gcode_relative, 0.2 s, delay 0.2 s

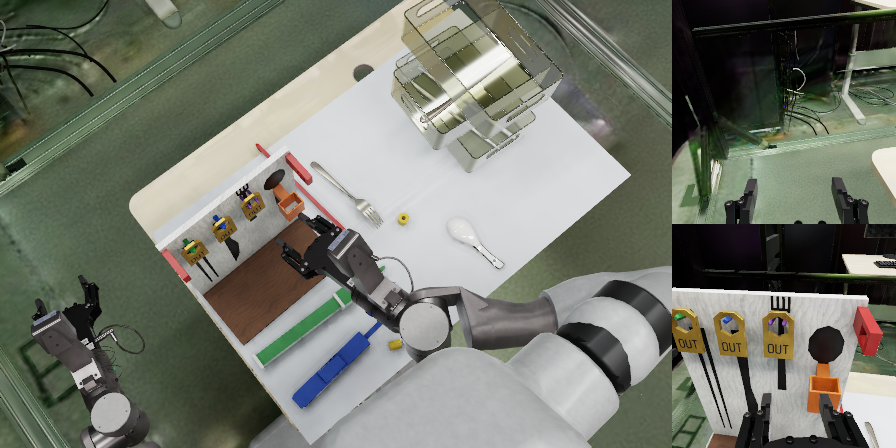R 375 -106 248, 96 16 -25, 16 -99 -2, 45. L 577 246 120, 95 -13 -27, -14 -99 -3, 70. Camera 109 34 1206, 23 -20 -95, -64 -77 0

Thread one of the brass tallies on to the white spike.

T1 G91 G1 X9.3 Y5.5 Z5.2 A0.5 B-1.9 C-0.9 S45.3
